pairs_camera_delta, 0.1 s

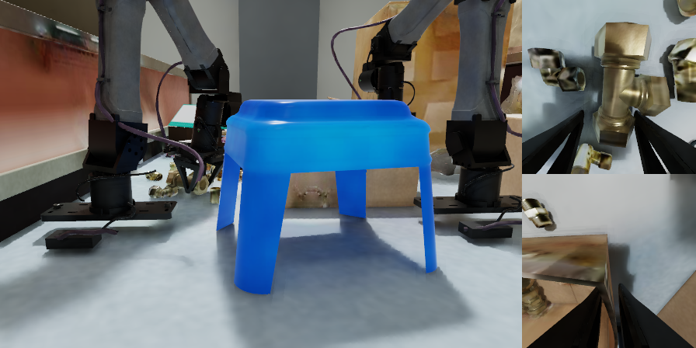R 306 -59 867, 2 99 17, 100 -3 5, 21. L -143 24 816, -19 95 26, 44 -16 89, 62. Camera 215, 0 -98 -21

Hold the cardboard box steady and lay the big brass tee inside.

R: position x=-1 y=-1 z=+5 rotation rx=+1.5 ry=-0.1 rz=+0.3 grip=-1 | L: position x=+4 y=+0 z=+6 rotation rx=+1.4 ry=+0.7 rz=-0.9 grip=-1
